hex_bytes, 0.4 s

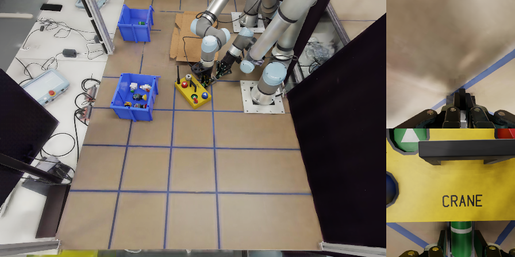R 105 983 835, 0 100 -1, -58 1 82, 36. L 192 991 900, -45 82 -34, 60 -1 -80, 9. Camera 1020, 3 89 46, 100 -3 0

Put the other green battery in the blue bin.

7FB7FA7FD80480D7E4FFD800800800800800800FF7
